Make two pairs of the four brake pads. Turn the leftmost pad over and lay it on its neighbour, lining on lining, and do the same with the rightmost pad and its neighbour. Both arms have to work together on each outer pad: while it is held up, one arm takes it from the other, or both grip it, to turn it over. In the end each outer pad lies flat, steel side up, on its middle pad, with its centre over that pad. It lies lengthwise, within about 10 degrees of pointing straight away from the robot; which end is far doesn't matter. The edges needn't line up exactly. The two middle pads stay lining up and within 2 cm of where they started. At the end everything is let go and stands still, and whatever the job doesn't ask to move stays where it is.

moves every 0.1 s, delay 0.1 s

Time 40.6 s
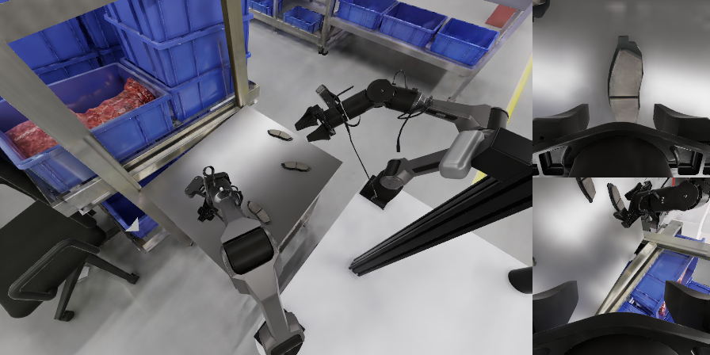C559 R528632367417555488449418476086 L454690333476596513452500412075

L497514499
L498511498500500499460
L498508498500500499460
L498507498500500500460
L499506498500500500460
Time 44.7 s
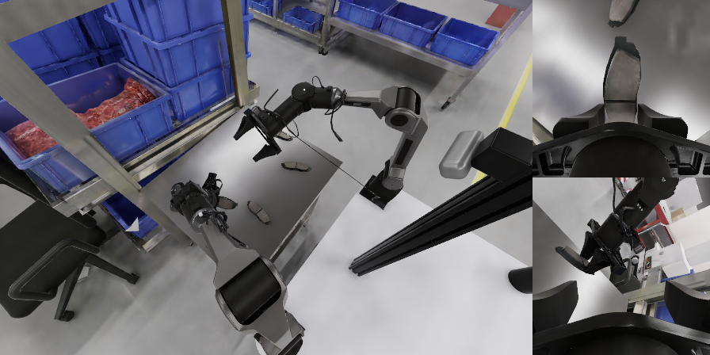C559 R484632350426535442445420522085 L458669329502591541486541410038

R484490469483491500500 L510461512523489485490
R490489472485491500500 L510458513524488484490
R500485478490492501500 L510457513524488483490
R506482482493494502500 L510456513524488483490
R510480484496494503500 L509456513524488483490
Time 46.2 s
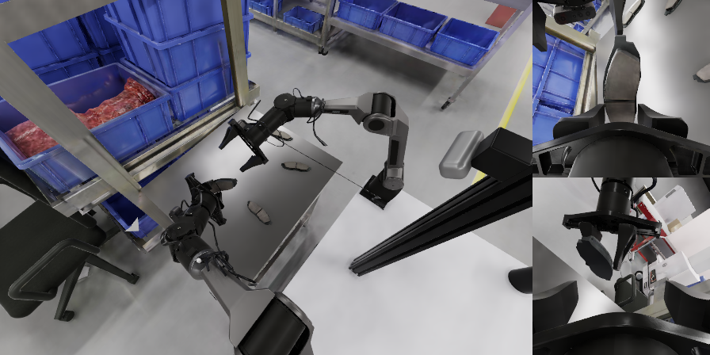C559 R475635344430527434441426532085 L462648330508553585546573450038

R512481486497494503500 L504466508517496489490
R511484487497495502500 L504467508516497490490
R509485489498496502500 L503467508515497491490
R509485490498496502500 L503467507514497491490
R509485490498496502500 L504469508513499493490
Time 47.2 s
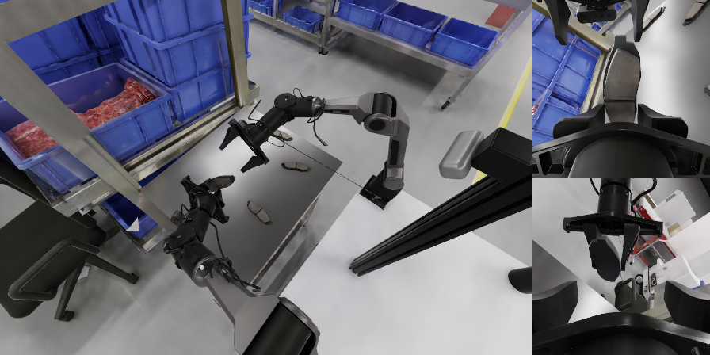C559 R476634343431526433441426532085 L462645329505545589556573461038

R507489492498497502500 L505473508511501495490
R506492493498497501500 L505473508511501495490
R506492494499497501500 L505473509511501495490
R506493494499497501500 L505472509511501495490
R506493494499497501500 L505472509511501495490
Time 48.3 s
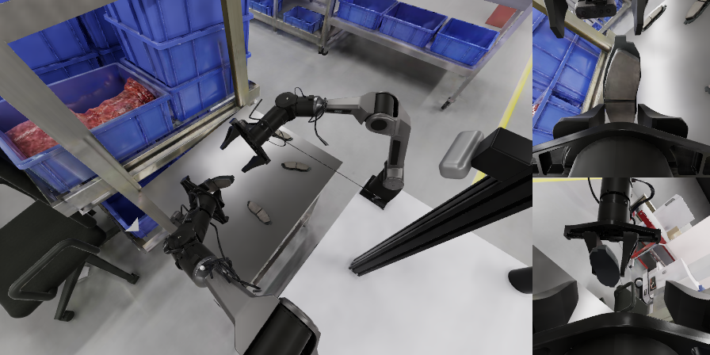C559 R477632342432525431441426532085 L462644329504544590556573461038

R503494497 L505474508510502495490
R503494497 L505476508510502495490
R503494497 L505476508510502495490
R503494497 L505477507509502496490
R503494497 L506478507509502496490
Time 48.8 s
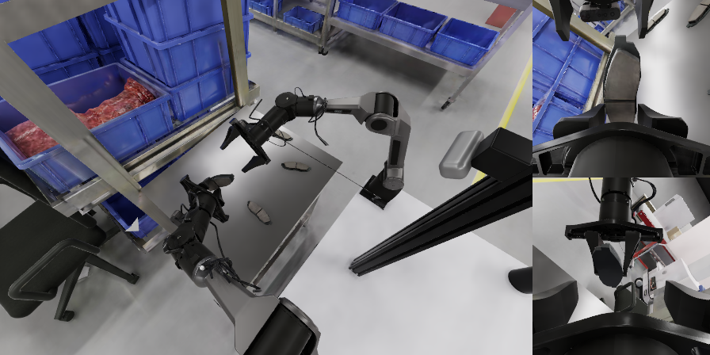C559 R477632341432525431441426532085 L462643329504543590556574462038

R503494497 L506478507509502495490
R502495498 L505478507509502496490
R501497499 L505478507509502495490
L505478507509502495490
L506478507509502495490
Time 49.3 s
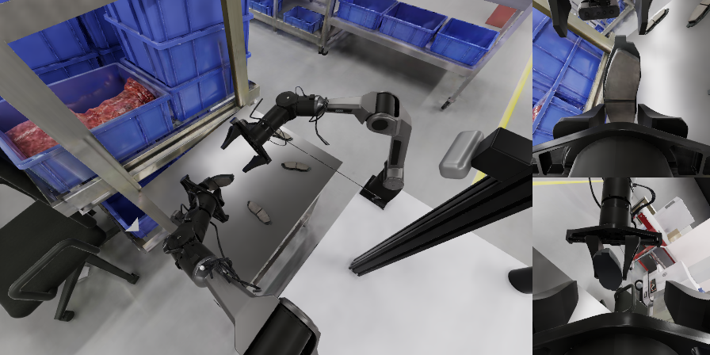C559 R478631341432524430441426531085 L462643329504543590556574462038

L506478507509502495490
L506478507509502495490
L506478507509502495490
R500500500 L500500500500500500490
L500500500500500500490
hold
L499497501
L499497502
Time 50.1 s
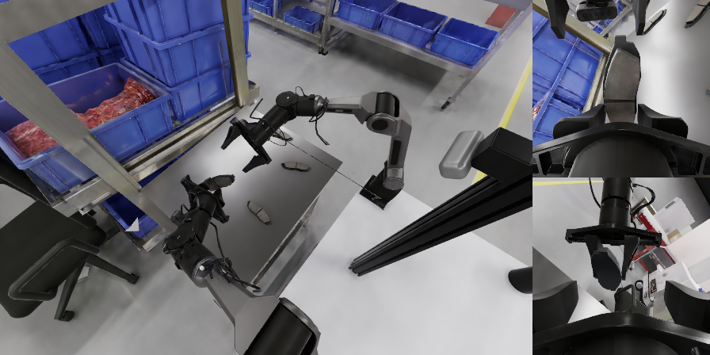C559 R478631341432524430441426531085 L462644329505543590555574461038

L500493503503499498490
L500489504505499497490
L500487505506499496490
L501484506507499496490
L501486505506500497490
L501488504505500497490
L502489504504500498490
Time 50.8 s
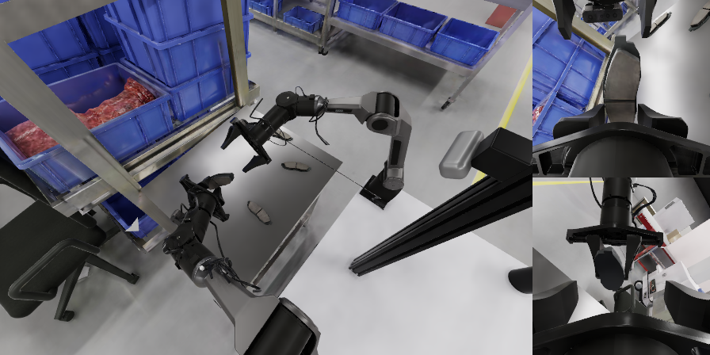C559 R478631341432524430441425531085 L462642330505541591557574464038

L501489504504500498490
L501489503504500498490
L501490503504500498490
L501490504504500498490
L501490504504500498490
L501490503504500498490
L501490503504500498490
L501490503504500498490
L501490503504500498490
L501490503504500498490
L501491503503500498490
L501493502
L501496501
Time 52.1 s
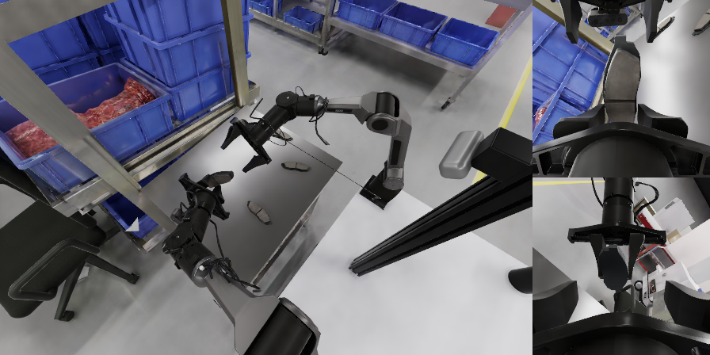C559 R478631341432524430441425531085 L462641330505539592558574466038

L501498501
L501498501
L501498501
L501498501
hold
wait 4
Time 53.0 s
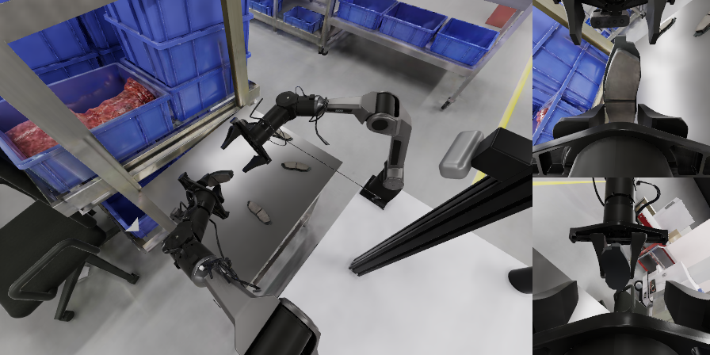C559 R478631341432524430441425531085 L462640331505538592558574466038

hold
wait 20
R496501496500500500484
R493502492499500501484
R487504485498499501492
R483506483
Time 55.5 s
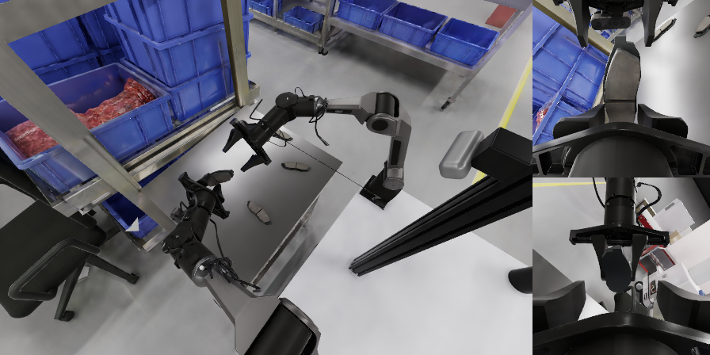C559 R478631340433523430441425531070 L462640331505538592558574466038

R482507485499501502500
R485504490
R487502492
R488500493
R489500493
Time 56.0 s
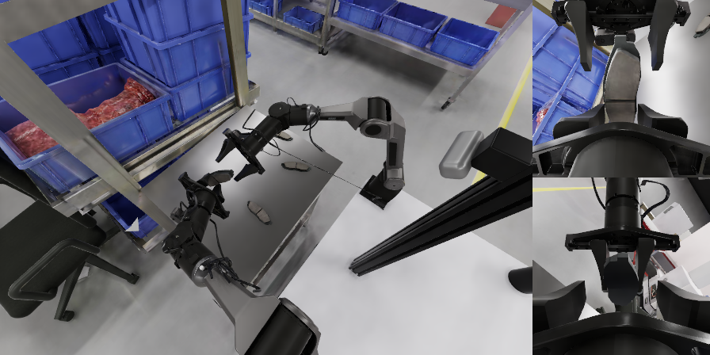C559 R473634333433521429441426533070 L462640331505538592558574466038

R490500494
R491500495
R491499496
R491499495
R493498496
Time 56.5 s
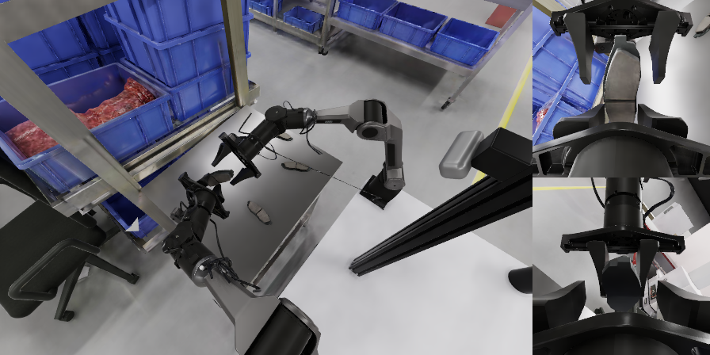C559 R471635331433521429442425532070 L462640331505538592558574466038

R495498498500501501460
R496497500500501501460
R496497500500501501460
R497497500501501501462
R497497500501501501462
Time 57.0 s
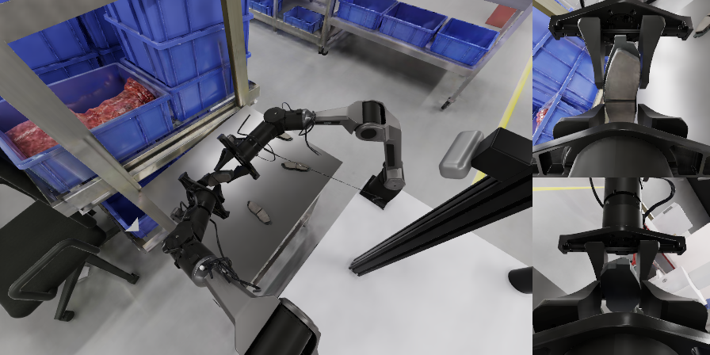C559 R470635330433521429442425533038 L462640331506538592558574466038

R497497500501501501462
R497497500
R497497500
R497497500
R498498500
R498499500
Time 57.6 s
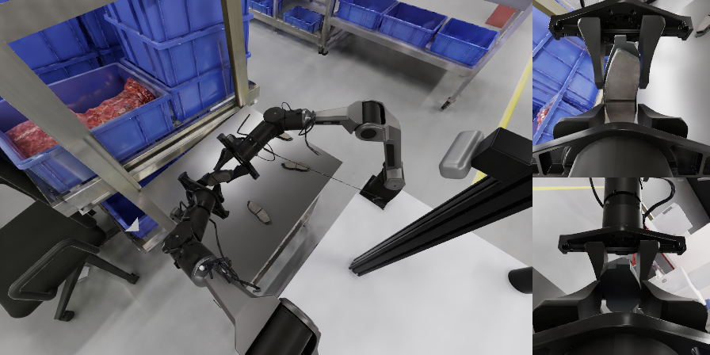C559 R470635330433521429442425532038 L462639331505538592558574466038

R498499500
R498499500
R498499501
R498499501
R498499500
R498499500
R498499500
R498499501
R498499500 L500501500500500500540
R498499501 L500501500500500500540
R499499501 L500502500500500500540
R501494500 L499505499499500501523
R503490499 L499506498498500502508
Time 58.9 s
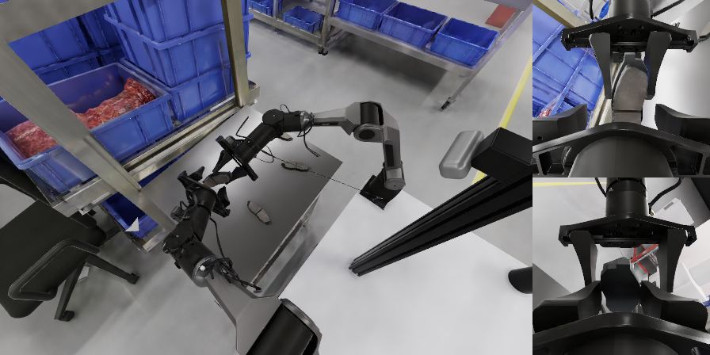C559 R468637330432522430442426533038 L463638331505536593560574468078

R503490499 L499506498
R503490499 L498507498
R503490499 L498508498
R503490499 L497508498
R508490502500498502490 L497506491
R512490505501498501490 L496503484
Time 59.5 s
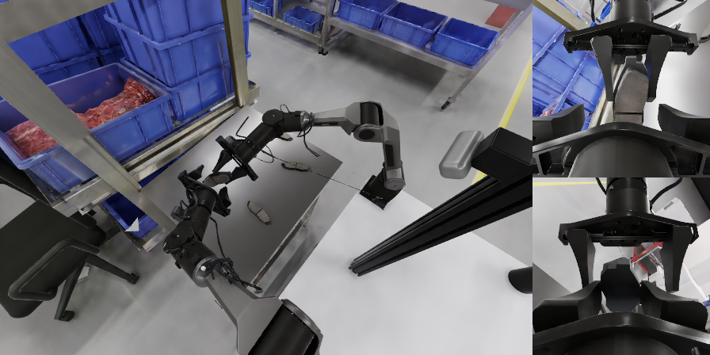C559 R468637330432522430442426533038 L463637331505535593560574468085

R517495502508497499490 L492500472498499501500
R519501498514497497490 L487500463497498501500
R520506495520497496490 L485504468496497501500
R519510494523498496490 L485508477496496501500
R517512496524500496490 L490511487496497500500
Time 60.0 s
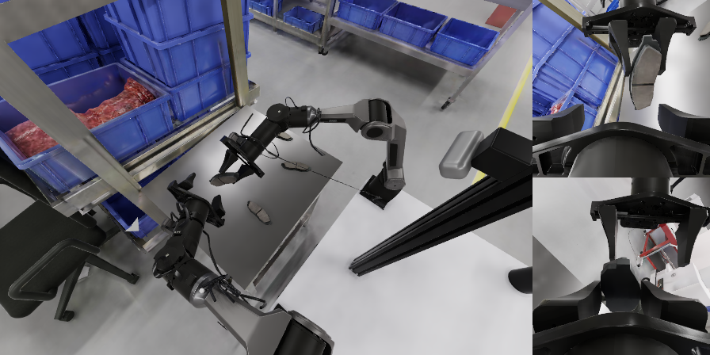C559 R473637330435532431439424521038 L460633322503534594560575471085

R515513500525501497490 L493512492496498500500
R514514503525501497490 L495513495496499500500
R513515506526502498490 L496513496497499500500
R512516507526502499490 L496513496497499500500
R511517507527502499490 L495513496497499500500
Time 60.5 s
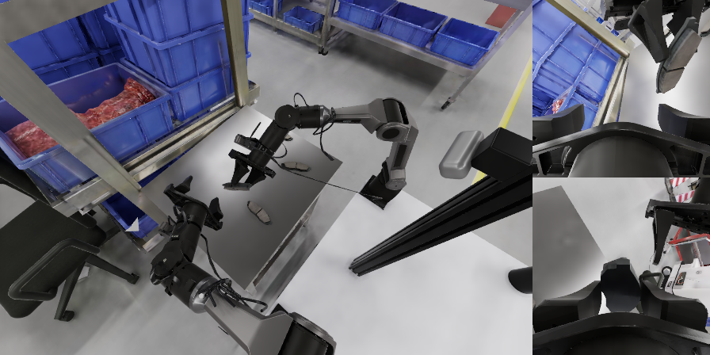C559 R483643327443560443433426489038 L459633320501535594560575472085

R509518508527501499490 L495512497497499501500
R509518509527501500490 L495511497497499501500
R508519510527501500490 L495511497497499501500
R508519510528500501490 L495511497497499501500
R507519510528499501490 L495512497497499500500
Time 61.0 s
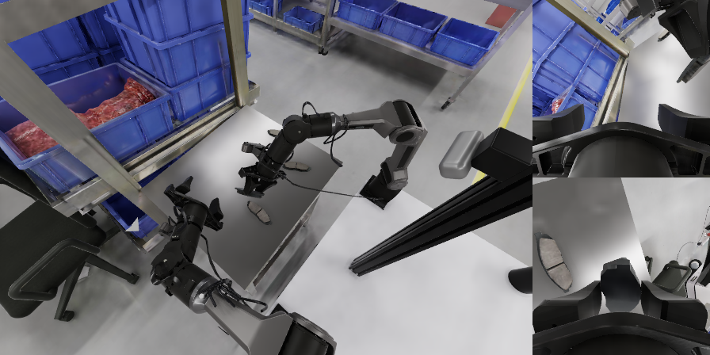C559 R490650326450577461430437465038 L459633320501535594560575472085

R507519510529498501490 L495512497497499501500
R508519510529498501490 L495511497497500501500
R508519510529498501490 L495510498
R507518511529497502490 L495510498
R505516512530496502490 L496509498
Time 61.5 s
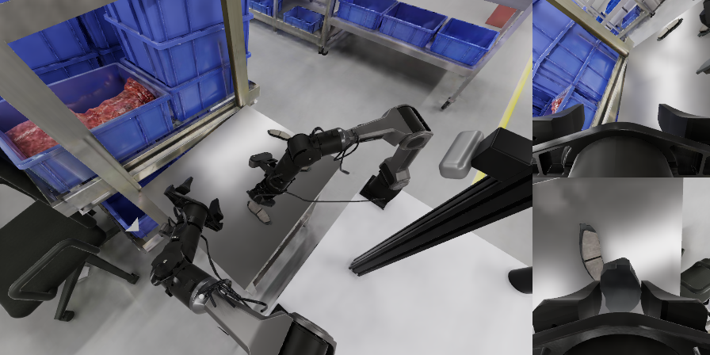C559 R499659324459590488428460443038 L459633319501535594560575471085

R499509512523497504490 L496509498
R497508512522497504490 L496509498
R497509513522496504490 L496509498
R497510513523496504490 L496509498
R497510513522496504490 L497508499
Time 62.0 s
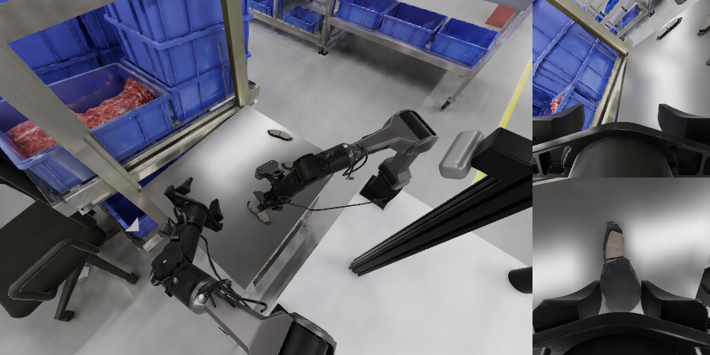C559 R505663324461592508430477433038 L459633319501536593560575471085

R495508513522496505490 L497508499
R494507513521495505490 L497508499
R493506513519495505490 L497508499
R493505513520495505490 L497508499
R493504513522495505490 L497508499
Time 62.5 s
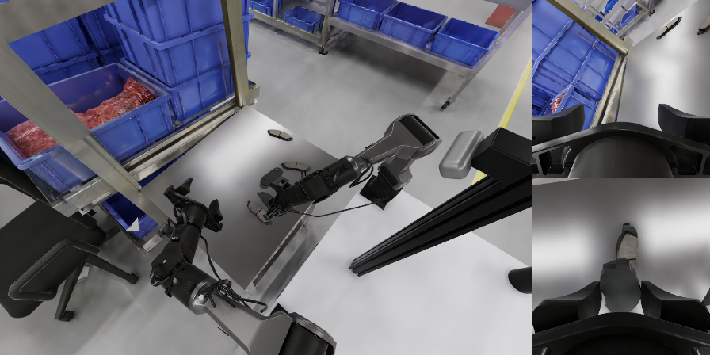C559 R508666323461590522431487428038 L458634319501536593560575471085

R492502513521495505490 L498507500
R490501514519496506490 L499505500
R489499515515496505490 L499503500
R488499515513496505490
R487499515512496505490
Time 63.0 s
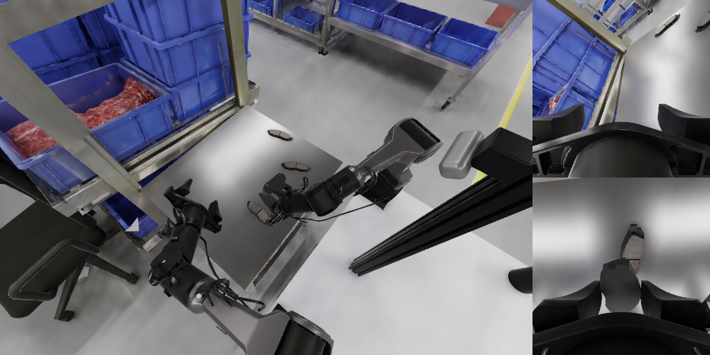C559 R509667323459586530432494427038 L458635319501537593560574470085

R487499515512496505490
R487499515512496504490
R488499515512496504490
R487498514512495504490
R487498514512495505490
R487498514512496505490
R487498514511496505490
R488498514511496504490
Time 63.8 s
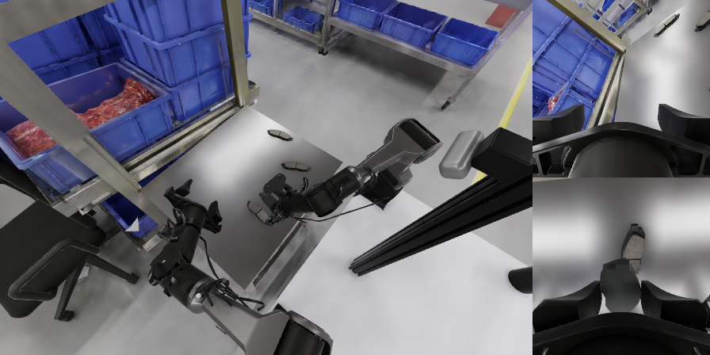C559 R509667323459586530432494426038 L458635319501537593560574470085

R487498515511496504490
R487498515511496504490
R487498515511496504490
R487498515511496505490
R487498515511496505490
R487498515511496504490
R487498515512496504490
R487498515511496504490
R487498514511496505490
R487497514511496505490
R487497514511496505490
R487497514511496505490
R487497514511495505490
R487498514511495505490
R487497514511496504490
R487497515511496504490
R487497515511496505490
R487497514511496505490
R487497514511496505490
R487497514511496505490
R487497514511495505490
R487497514511495505490
R487497514511496505490
R487497515511496505490
R487497514511496505490
R487497514511496505490
R487497514511496505490
R487497514511496505490
R487497514511495505490
R488497513511496504490
R489496511509496504490
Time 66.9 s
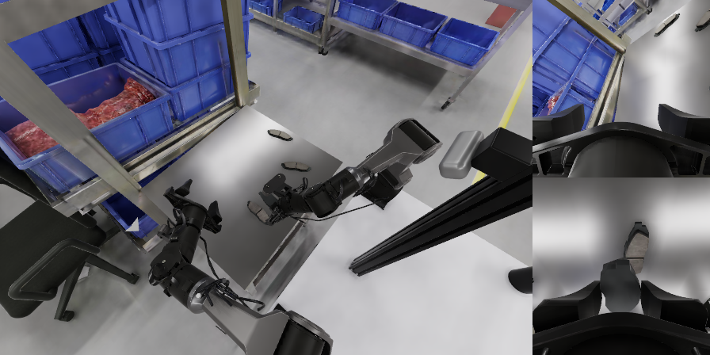C559 R509667324459585532433496426038 L458635319501537593560574470085

R489495509508496504490
R489494509507496504490
R489494509507496504490
R489494509507496504490
R489494509507497504490
R489494509507497504490
R489494509507497504490
R489494509507497504490
R489493509507497505490
R490493508507497504490
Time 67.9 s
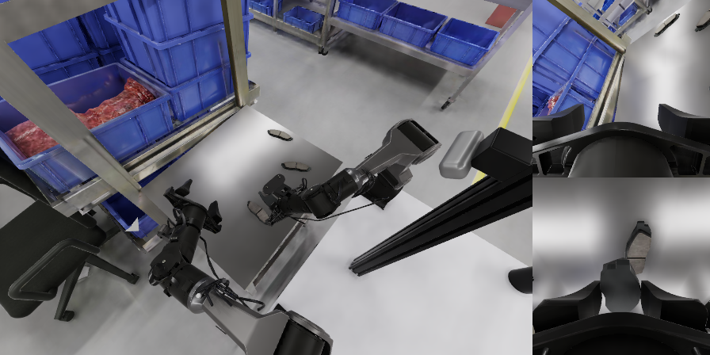C559 R509668325459585534433498426038 L458635319501537593560574470085

R492494506505497503490
R494495505504498503490
R494495505504498503490
R494495505504498503490
R494495505504498503490
R490500505504498503490
R485505506504498503490
R477516507505498504490
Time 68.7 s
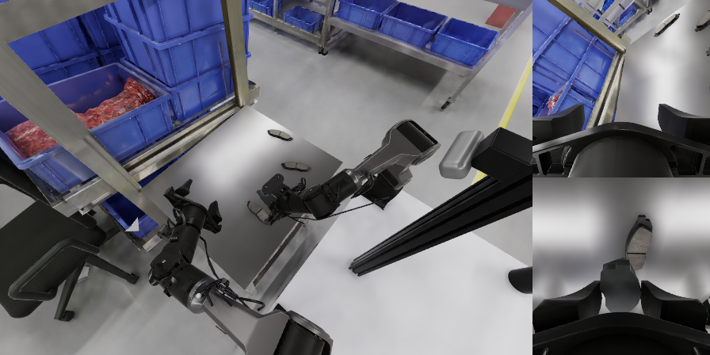C559 R507668325458583536434499425038 L458635319501537593560574470085

R472521508505498504490
R473518508505498504490
R477515507504498504490
R481510507504498504490
R484507506503498504490
